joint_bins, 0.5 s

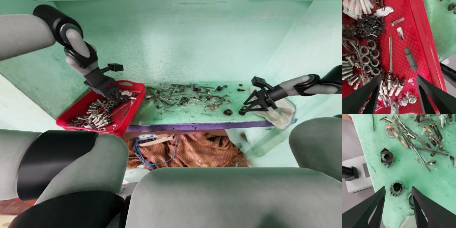R joints -8 121 -10 -124 60 -2 -54, 446 -305 49, 19 56 -81, 95 -31 1, 44. L joints 11 114 49 -125 100 79 -21, 437 312 104, 17 -11 -98, -50 -87 1, 59. Torso joints 634. Base. Camera 66 64 391, 69 -1 -72, 0 -100 1

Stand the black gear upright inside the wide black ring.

125 124 127 128 124 130 125 124 127 129 129 128 128 128 128 170 128 128 128 128
